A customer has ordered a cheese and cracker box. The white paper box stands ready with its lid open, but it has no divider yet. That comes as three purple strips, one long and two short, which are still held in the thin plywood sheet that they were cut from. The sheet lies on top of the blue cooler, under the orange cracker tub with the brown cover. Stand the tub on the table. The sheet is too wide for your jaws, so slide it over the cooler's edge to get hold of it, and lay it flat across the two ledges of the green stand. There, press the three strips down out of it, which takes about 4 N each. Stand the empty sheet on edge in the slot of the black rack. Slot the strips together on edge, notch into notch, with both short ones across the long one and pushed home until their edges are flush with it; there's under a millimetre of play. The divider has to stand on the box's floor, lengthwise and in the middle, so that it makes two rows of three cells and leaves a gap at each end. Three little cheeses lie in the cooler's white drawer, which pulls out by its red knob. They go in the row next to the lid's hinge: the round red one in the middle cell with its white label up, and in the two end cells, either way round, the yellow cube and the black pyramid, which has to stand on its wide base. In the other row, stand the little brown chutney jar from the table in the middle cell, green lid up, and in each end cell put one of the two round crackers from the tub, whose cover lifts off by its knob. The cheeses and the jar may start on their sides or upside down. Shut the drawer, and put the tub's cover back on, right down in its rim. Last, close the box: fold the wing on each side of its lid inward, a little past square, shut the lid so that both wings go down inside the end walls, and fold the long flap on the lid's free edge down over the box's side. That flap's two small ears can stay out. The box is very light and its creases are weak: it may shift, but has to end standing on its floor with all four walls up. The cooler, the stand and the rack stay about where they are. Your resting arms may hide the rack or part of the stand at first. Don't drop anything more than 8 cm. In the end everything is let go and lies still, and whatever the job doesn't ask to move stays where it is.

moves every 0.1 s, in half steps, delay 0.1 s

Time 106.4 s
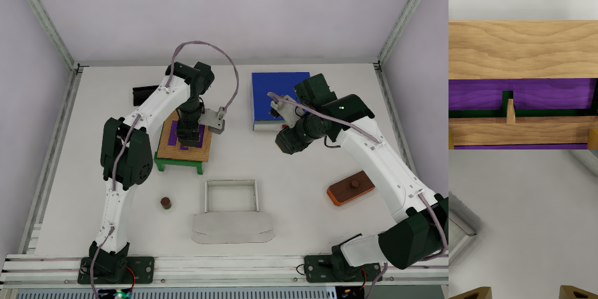C561 R538689364471590531574501567032 L473721387498600496492496400068

L485474509510504496500
L480480510510504496500
L479482515511504495500
L479482515511504495500
L483482515510504496500
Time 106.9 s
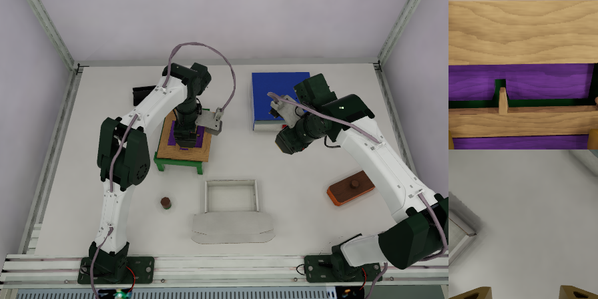C561 R538689364471590531574501567032 L471722387498600496491496400068

L486482516510504496500
L490482514510502496500
L490482514508502497500
L491480512508502497500
L490480514508502497500
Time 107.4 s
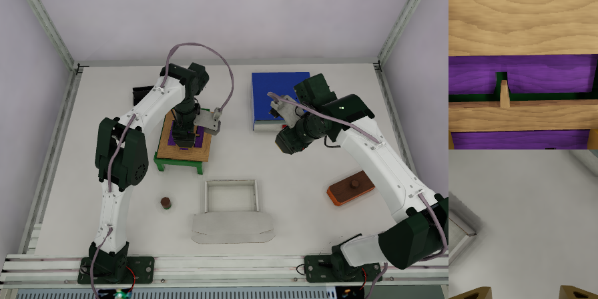C561 R538689364471590531574501567032 L471722387498600497491497400068

L490480514508502497500
L490480514508502497500
L491480512508502497500
L491480512508502497500
L493480511508502497500
L493482511508502497500
L495482510508502497500
L496482509508502497500
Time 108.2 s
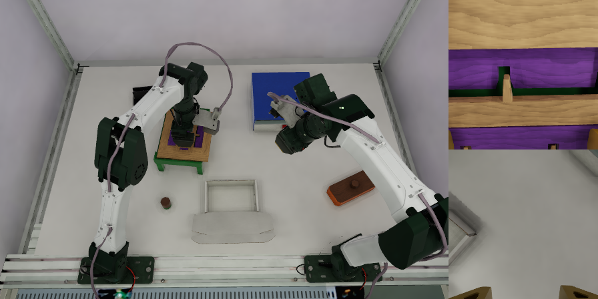C561 R538689364471590531574501567032 L470721388499600497490497400068

L497484507506502499500
L499484506506502499500
L499486506506502499500
L499486506506502499500
L499486506506502499500
L498486504
L498486504
L498486504
L498490504
